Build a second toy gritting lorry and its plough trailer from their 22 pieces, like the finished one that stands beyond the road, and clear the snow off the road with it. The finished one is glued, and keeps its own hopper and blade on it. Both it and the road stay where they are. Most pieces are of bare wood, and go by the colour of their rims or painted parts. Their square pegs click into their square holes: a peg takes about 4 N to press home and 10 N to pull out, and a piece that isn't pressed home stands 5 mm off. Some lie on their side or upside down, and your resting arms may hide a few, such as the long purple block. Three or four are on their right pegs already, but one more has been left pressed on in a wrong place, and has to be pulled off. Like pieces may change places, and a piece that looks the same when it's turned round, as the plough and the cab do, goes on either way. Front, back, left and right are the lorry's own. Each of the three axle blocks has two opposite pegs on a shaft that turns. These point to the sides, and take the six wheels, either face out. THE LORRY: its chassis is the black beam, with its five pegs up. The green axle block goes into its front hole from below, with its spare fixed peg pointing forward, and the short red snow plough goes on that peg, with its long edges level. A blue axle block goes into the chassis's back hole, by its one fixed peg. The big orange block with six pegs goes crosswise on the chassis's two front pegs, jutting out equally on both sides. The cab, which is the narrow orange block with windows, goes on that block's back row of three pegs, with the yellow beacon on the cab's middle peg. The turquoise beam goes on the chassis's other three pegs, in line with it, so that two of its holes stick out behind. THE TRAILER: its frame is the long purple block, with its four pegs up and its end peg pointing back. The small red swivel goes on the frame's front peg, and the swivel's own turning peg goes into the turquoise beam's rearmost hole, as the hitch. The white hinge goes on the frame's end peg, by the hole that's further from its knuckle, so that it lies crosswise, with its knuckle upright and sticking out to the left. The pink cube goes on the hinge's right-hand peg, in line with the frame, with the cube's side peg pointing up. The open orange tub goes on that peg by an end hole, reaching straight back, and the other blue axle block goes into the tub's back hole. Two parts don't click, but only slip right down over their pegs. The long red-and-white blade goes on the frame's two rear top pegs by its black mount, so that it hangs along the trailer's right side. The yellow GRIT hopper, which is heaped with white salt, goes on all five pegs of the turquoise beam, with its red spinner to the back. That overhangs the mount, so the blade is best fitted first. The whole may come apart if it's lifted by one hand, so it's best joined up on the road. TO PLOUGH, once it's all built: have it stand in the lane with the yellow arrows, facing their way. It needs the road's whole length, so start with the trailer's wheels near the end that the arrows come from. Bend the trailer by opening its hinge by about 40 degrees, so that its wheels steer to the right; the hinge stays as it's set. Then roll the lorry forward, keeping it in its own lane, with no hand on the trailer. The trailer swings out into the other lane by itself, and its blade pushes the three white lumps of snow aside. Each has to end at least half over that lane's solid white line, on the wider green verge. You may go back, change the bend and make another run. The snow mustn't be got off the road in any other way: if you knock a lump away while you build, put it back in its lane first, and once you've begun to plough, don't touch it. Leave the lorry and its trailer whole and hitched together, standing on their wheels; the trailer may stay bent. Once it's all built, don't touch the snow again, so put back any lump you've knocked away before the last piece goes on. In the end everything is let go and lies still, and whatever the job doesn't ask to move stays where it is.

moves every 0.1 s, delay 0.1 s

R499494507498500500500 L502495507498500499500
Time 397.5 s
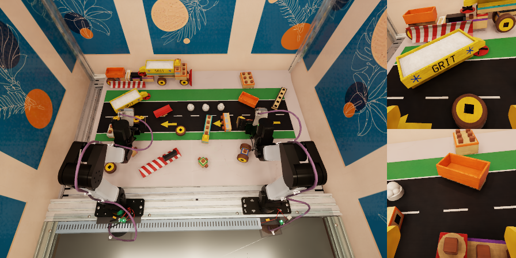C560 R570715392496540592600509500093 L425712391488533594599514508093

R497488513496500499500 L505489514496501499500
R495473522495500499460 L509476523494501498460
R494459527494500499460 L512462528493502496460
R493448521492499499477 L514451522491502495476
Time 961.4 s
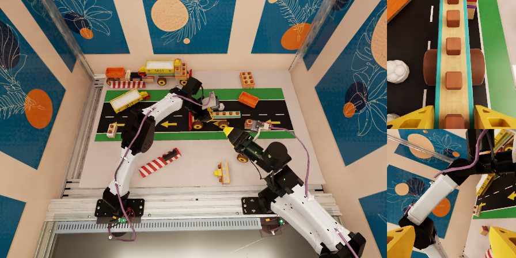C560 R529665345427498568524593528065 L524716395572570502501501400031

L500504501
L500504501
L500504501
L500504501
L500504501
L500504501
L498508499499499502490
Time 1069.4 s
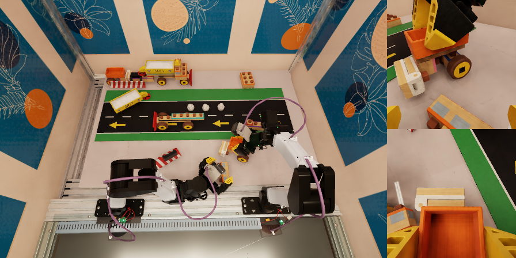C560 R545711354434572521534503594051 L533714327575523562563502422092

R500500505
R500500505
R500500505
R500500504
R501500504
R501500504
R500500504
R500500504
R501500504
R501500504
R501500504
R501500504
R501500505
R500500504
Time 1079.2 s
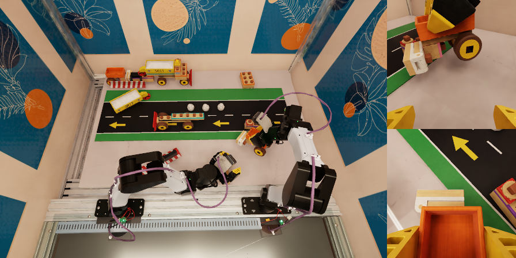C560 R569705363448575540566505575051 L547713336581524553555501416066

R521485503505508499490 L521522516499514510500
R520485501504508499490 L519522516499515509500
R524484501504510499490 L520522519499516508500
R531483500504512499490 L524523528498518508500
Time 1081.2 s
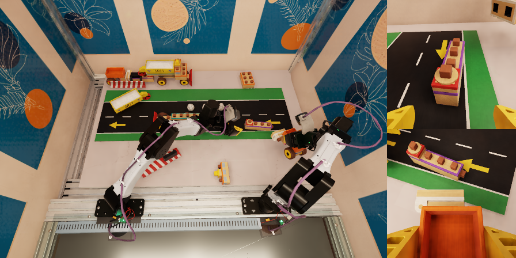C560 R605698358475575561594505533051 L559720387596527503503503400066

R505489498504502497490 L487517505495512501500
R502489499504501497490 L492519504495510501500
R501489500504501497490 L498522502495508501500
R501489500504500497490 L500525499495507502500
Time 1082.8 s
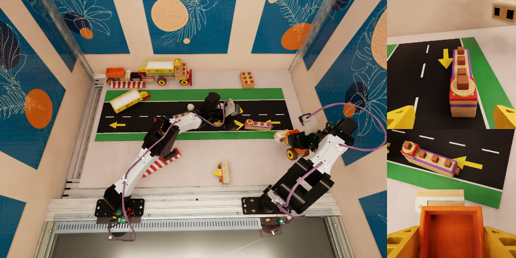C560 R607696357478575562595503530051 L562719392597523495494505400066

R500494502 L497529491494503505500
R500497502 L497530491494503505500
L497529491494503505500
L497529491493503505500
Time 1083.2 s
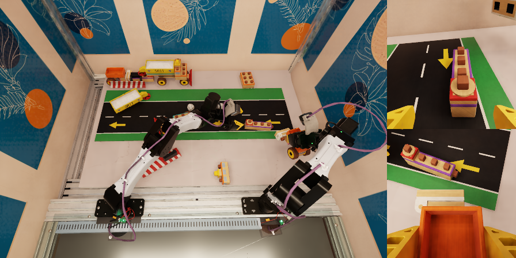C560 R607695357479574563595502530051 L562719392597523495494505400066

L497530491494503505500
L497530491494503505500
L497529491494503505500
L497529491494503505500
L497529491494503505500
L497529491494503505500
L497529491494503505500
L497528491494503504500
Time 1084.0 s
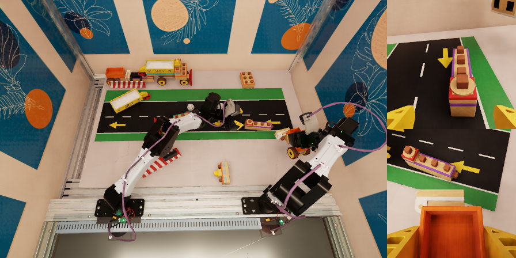C560 R607695358479574564595502530051 L562721391597524495494504400066

L497521493495503503500
L497512496497502502500
L498503498
L499499499
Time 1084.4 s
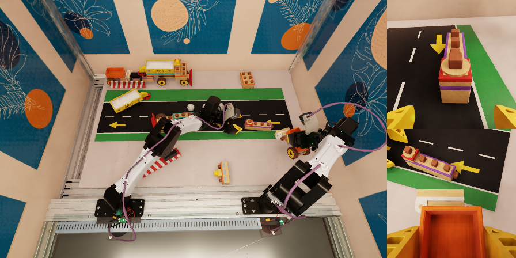C560 R607695358479574564595502530051 L561727390596527492492500400066

L499498499
L499498499
L499498499
L499498499
L499498499
L499498499
L499498499
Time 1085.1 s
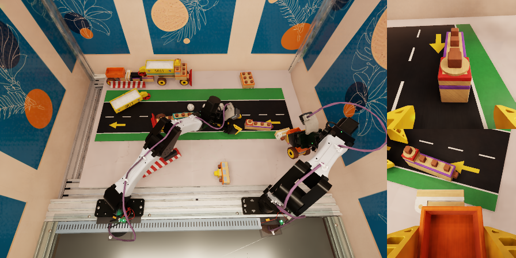C560 R607695358479574564595502530051 L561727390596527492492499400066

L499498500
L499498500
L499498501
L499498501
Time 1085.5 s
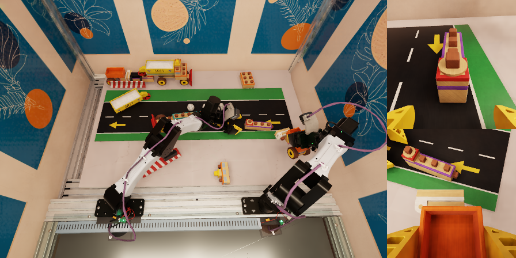C560 R607695358479574564595502530051 L561727389596527491491499400066

L504500500
L509501500501501499500
L509501500
L510501499
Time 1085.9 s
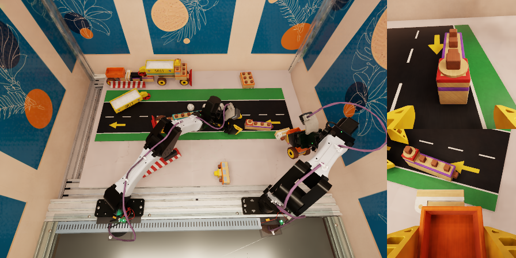C560 R607695358479574564595502530051 L563727389596527491490500400066

L510501499
L510499500
L510499501
L510497501
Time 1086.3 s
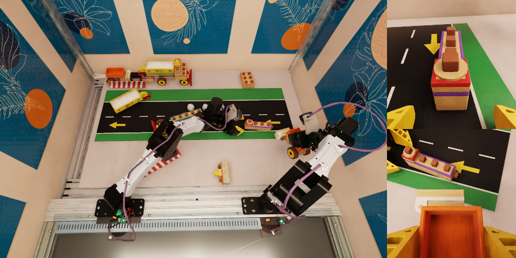C560 R607695358479574564595502530051 L565730388596527489489499401066

L510493502
L510494501
L509494502
L507494503
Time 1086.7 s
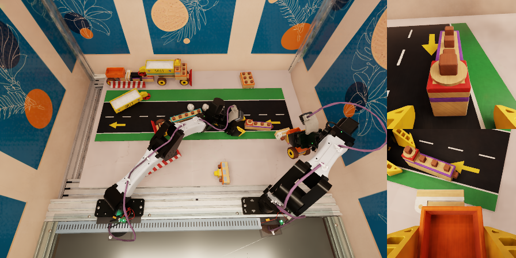C560 R607695358479574564595502530051 L567730388596527488488500401066

L505494503
L504495503
L504494503
L504494504
L504494504
L504494504
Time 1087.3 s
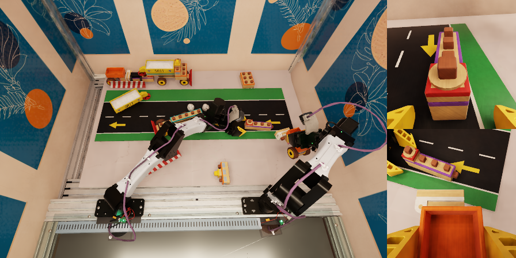C560 R607695358479574564595502530051 L567730388596527488488499401066

L504494503
L504494503
L504494504
L503494504
L503494505
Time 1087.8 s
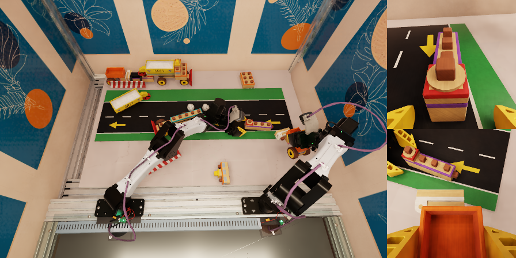C560 R607695358479574564595502530051 L568730388596527488488499401066

L503494504
L503494504
L503494505
L502494505
L503494504
L503495504
L502494505
L503494504
L502494505
L502494505
L503494505
L503494504
L502494505
L502494505
L502495504
L502494504
L502494504
L502494504
L502494505
L502494504
L502495505
L502494504
L502495504
L502495504
L502495504
L502494504
L502495505
L502495504
L502495504
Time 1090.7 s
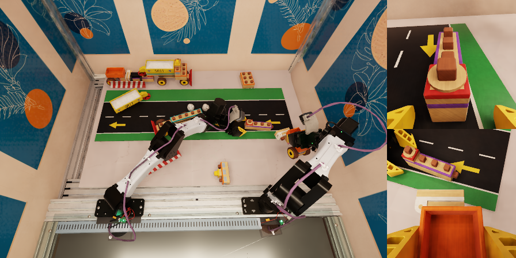C560 R607695358478574564595502530052 L568730388596527489488499401066

L502494504
L502494504
L502494504
L502494504
L502494504
L502494504
L502494504
L502494503
L502494502
L501494501
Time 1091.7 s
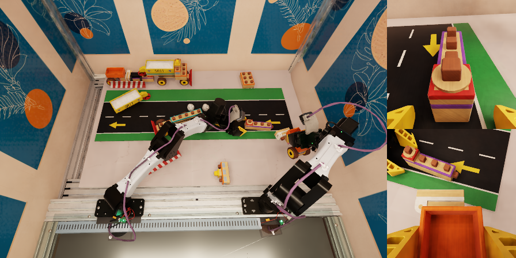C560 R607695358478574564595502530052 L568730389596527490490499400066

L501495500
L501495500
L501495500
L501495500
L501495500500501499460
L501495500500501499460
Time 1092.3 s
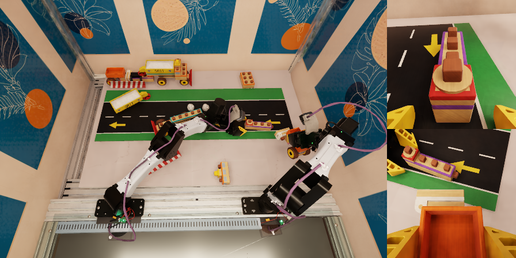C560 R607695358478574564595502530052 L568730389596528491490500400047

L501495500500501499460
L500497500500501499469
L500496500500501499470
L501496500500501499470
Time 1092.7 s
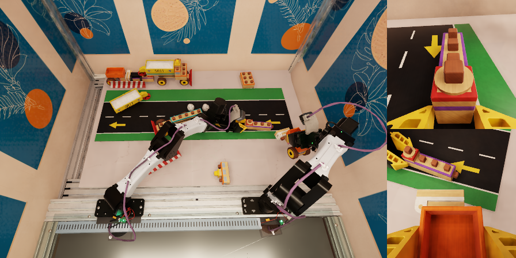C560 R607695358478574564595502530052 L568729389596527491490500400031

L501496500
L500497500
L500498499
hold
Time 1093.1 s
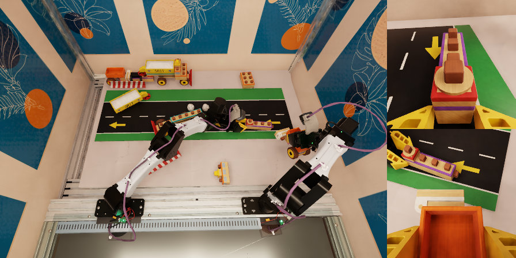C560 R607695358478574564595502530052 L568729389596527491490500400031

hold
R492498503501496499490 L500491499
R484497506501491499490 L500482499
R471493509501485498490 L498469502500500499490
R462490511502481497490 L496455505
R458489509502479497490 L492442511502498497490
R459490506502480497490 L487431517503497496490
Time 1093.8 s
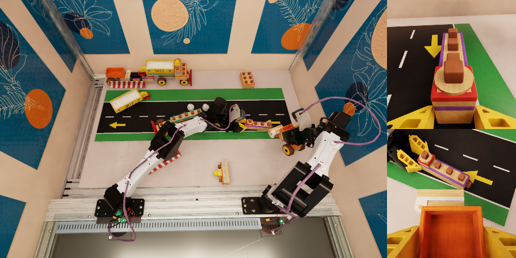C560 R596693362469574560589500546052 L568729389595529490490497400031

R465490503502483497490 L486425519505497494490
R478492500502489498490 L487433519506497494490
R477491498503488498490 L483434522506496494490
R472490498503486497490 L479434523505496495490
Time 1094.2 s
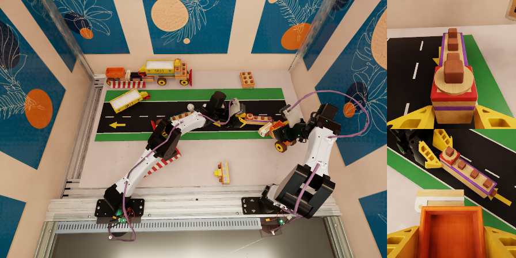C560 R588691363462574555582499557052 L566719392596528493493499400031

R466488498504483497490 L478432523506495495490
R462486496504481497490 L473427527506494494490
R474488495504487498490 L478433521507496494490
R470487494504485498490 L475436522506495495490
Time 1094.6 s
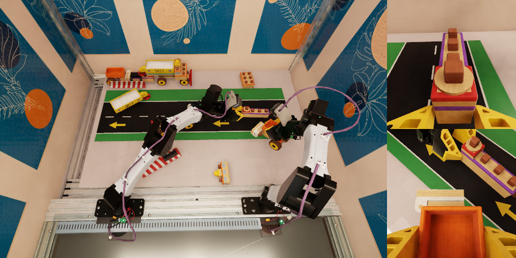C560 R578690364454574549571497571052 L560710399596527498498500400031

R475488493504487498490 L478445518504496496490
R465486491505483497490 L474451519503495497490
R461485488506480497490 L470451522503495497490
R467486488505483498490 L474451519504495497490
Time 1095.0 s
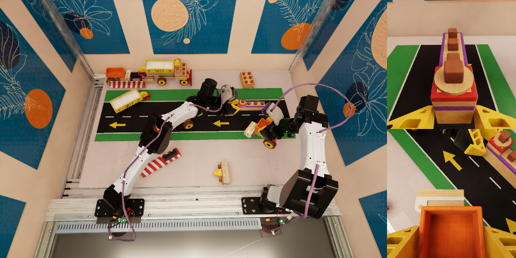C560 R568688363448574543559495581052 L555707404596528502502499400031

R467485486505483498490 L474453518503495497490
R465484483506481498490 L475457516503496498490
R469486484505483498490 L480459512503497498490
R469485481506483499490 L482461510503497498490
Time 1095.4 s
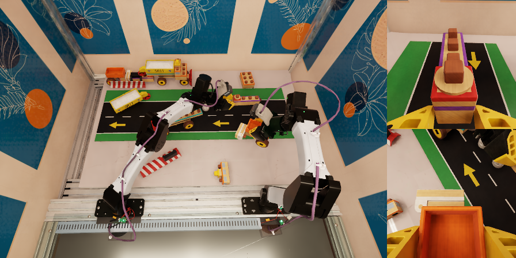C560 R557685360442574534543492590052 L549706409595529505507497400031

R468485479506482499490 L483460510504497497490
R472486480505484499490 L486457508505498496490
R471485477506482499490 L488457507506498496490
R470485475506481500490 L488457506505499496490
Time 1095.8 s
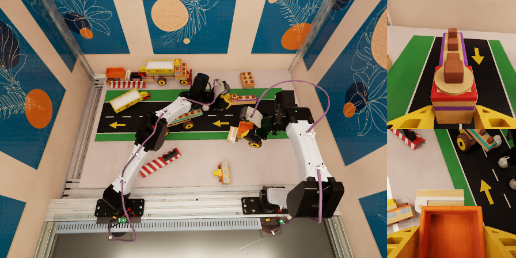C560 R548682356437574526528490596052 L547707410595531506508495400031

R474487477505483500490 L489457505506499496490
R475486475506483500490 L490457505506499496490
R475485472506482500490 L490456505506499496490
R473485470506481500490 L491456505506499496490
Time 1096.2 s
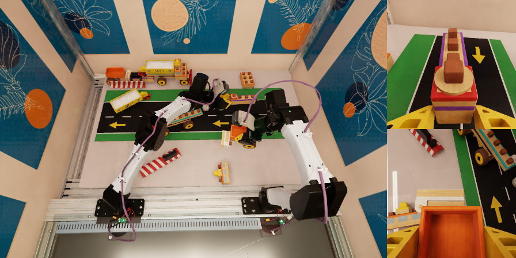C560 R539680350434573516510487599051 L547707411595531506508495401031

R476486472506483500490 L491456505506499496490
R481490480504489501490 L483451504507499496490
R485493487504494501490 L476446503508500496490
R491494492503498500490 L464440499509500496490
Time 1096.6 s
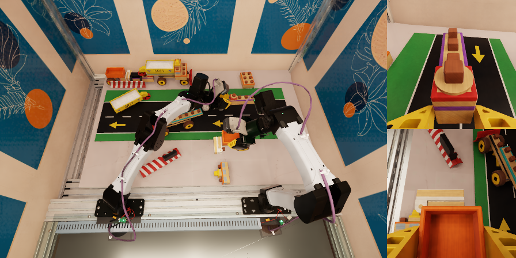C560 R531678344432573507494485599052 L545706411595532507509494401031

R494494496504500500490 L455439495509501497490
R498495500504501500490 L462446493509502497490
R500495502505501500490 L463449488510504497490
R500495502506501500490 L463456481509506497490
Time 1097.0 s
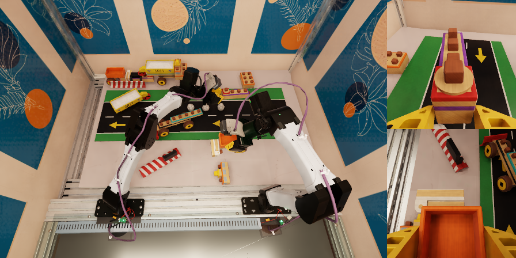C560 R530678342431573505493487599052 L534696412594532512513498401031

R500495502506501500490 L460460475507507498490
R500495502506501500490 L457457473508507497490
R501495502505501500490 L455455472509506497490
R501495501505501500490 L455456469509506497490
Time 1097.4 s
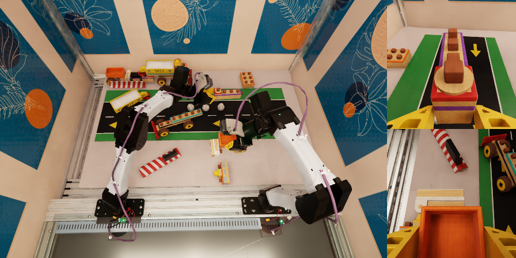C560 R529677342431572506494486599052 L523692407594533511512500401031

R501497501504501500490 L468462474508506496490
R501498502504501499490 L469467471507507496490
R501499502504501499490 L468472467506507496490
R501499501504500499490 L461473462506507497490
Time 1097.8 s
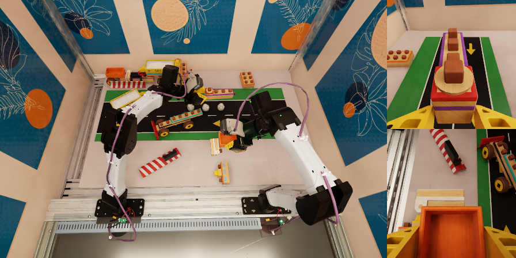C560 R529677342431572507494485599052 L514687401594533510510503401031

R501499501503500499490 L469471470506506496490
R502499501503500499490 L470470468508506496490
R502499501503501499490 L470474463507506496490
R501499501503500499490 L465479456506506496490
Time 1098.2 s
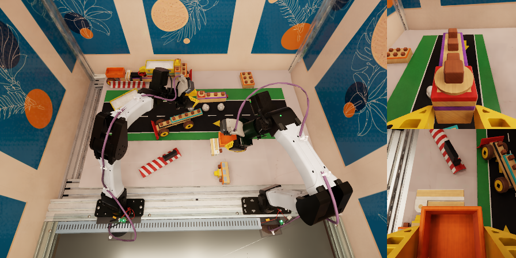C560 R529677342431572507494485599052 L505685394594533510509506401031

R502499501503500499490 L472478466506506496490
R502499501503501499490 L473478465506506495490
R502499501503500499490 L473482460506506495490
R501499501503500499490 L468488451505506495490
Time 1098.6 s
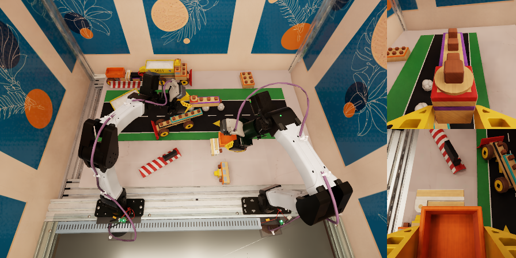C560 R529677342431572507494485599052 L497683387594533510508508401031

R501499501503500499490 L475484462505506495490
R502499501503500499490 L477484462506506495490
R502499501503500499490 L477488458506506495490
R502499501503500499490 L472494449505506495490
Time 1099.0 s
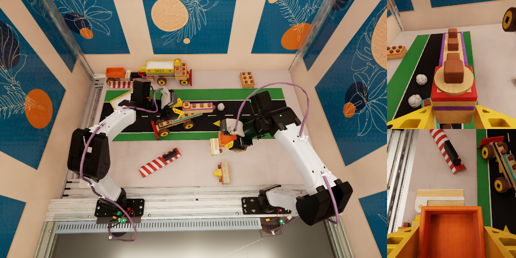C560 R529677342431572507494485599052 L490683378594532511508510401031

R501499501503500499490 L479490460504505495490
R502499501503500499490 L481492460505506494490
R501499501503500499490 L481497456505506494490
R501499501503500499490 L476502449504505494490
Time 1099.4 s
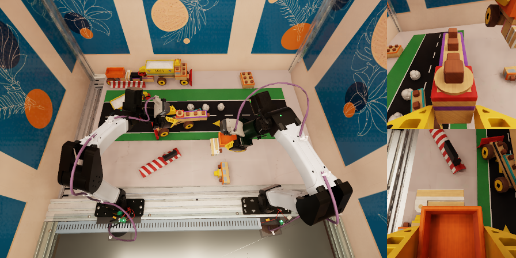C560 R529677342431572507494485599052 L483684368595530511507512401031

R501499501503501499490 L482495460505505494490
R501499501503500499490 L485496460505505494490
R501499501503500500490 L485502456505506494490
L483508451504505494490
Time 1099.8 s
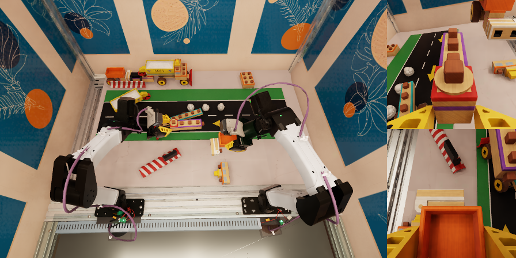C560 R529677342431572507494484599052 L478687359595529512508515401031

L485506453504505494490
L490504458504505494490
L492504462503505494490
L495502471502505494490
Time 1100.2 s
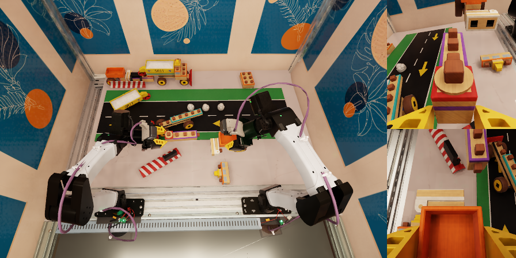C560 R529676343431572508494483598052 L474690349595527512507518402031

L501499477502505494490
R501502501 L507497481502504494490
R501503500 L510496482502504495490
R501503500 L508493486503504495490
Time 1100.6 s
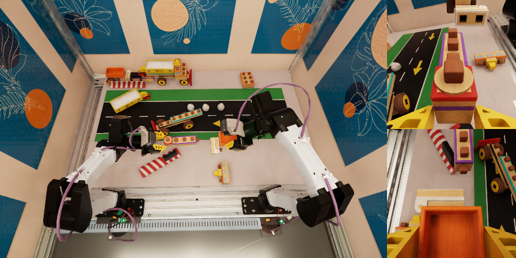C560 R529676343431572509494482598052 L475692345596526511506517402031

R501503500 L507493491503502496490
R501503500 L506495492503501497490
R501503499 L508496492502501497490
R501503499 L508496493503501497490
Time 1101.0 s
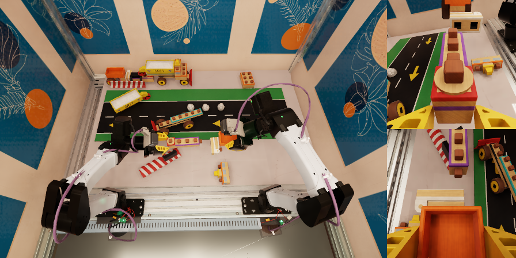C560 R529676343431572509494482598052 L478691345597524509505517402031

R501503499 L506496494503501498490
R501502499 L503497494503500498490
R500502499 L500497495
R500502499 L499498494
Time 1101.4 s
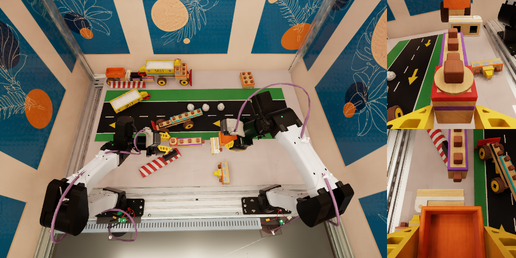C560 R529676343431572509494482598052 L479690345597523510505518402031

R501502500 L499498493
R501502500 L499499492
R501502499 L499499492502501498490
R500502499 L499499492502501498490
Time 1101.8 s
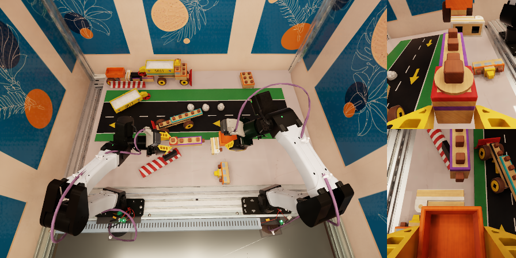C560 R529676343431572509494482598052 L479690345597523510506517402031

R500502499 L499498492502502499490
R500502499 L499499492503502499490
R501502499 L499499492503502499490
R501502500 L499498492502502499490
R501502500 L499498492502502499490
R500502499 L499499492502502499490
R500502499 L499498492502502499490
R500502499 L499499492502502499490
R501502499 L499499492502502499490
R501502499 L499498492502502499490
R501502500 L499498492502502499490
R500502499 L499498492502502499490
R500502499 L499498492502502499490
R500502499 L499498492502502499490
R501502500 L499499492502502499490
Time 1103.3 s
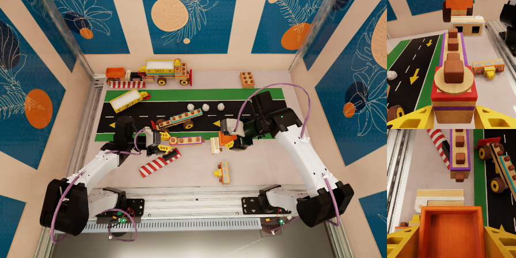C560 R529676343431572509494482598052 L479690345597523510506518402031

R501502500 L499500492
R500502499 L499502494
R500502499 L500503494
R500502499 L500503495
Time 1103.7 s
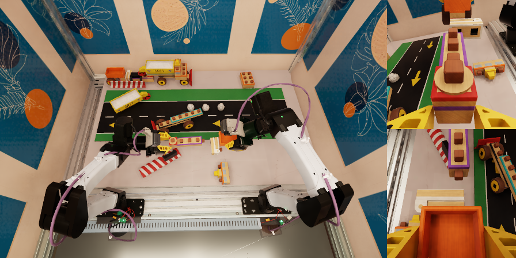C560 R529676343431572509494482598052 L479689344597523511506520402031

R501502500 L502503493
R501502500 L505503491498501498490
R501502499 L504503492
R500502499 L504500496
R500502499 L504497501
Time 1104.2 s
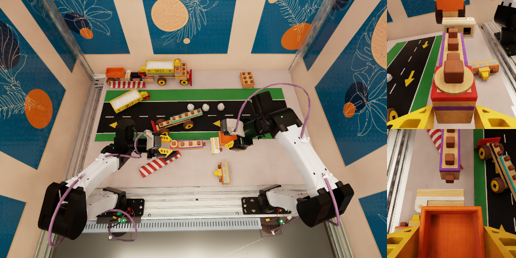C560 R529676343431572509494482598052 L480691342597522508504518402031

R500502499 L504497501
L502498502
R500502499 L501499503
L500499502
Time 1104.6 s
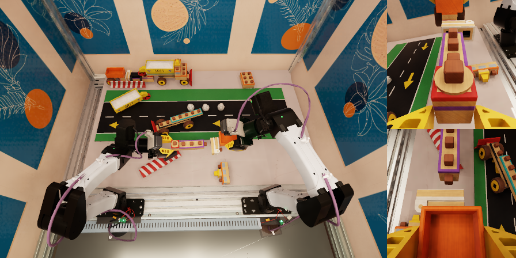C560 R529676343431572509494482598052 L481690342597522508504518402031

R501502500 L500500502
hold
hold
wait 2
R500502499
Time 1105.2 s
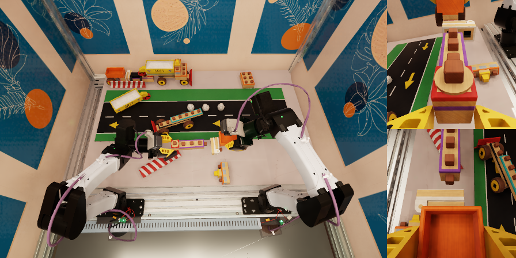C560 R529676343431572509494482598052 L481691342597522508504518402031

hold
hold
hold
hold
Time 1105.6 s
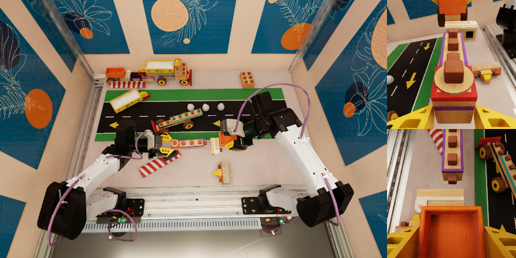C560 R530676343431572509494482598052 L481690342597521509505519402031

hold
hold
L503501500
L506502500
L506501500
